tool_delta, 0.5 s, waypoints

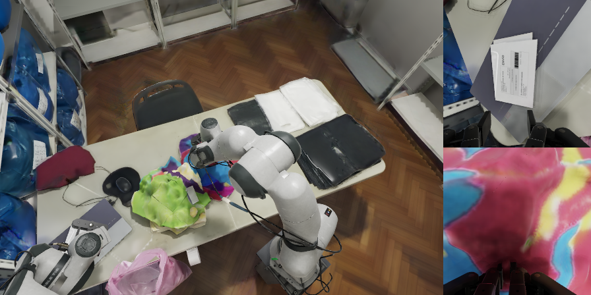R -52 1188 597, -1 100 0, 75 0 66, 11. L -570 1052 129, -53 85 6, 84 53 -10, 50. Camera 1217, 0 87 50, 100 0 0

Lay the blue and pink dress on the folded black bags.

R500500436500500501489 L500500500500500500501
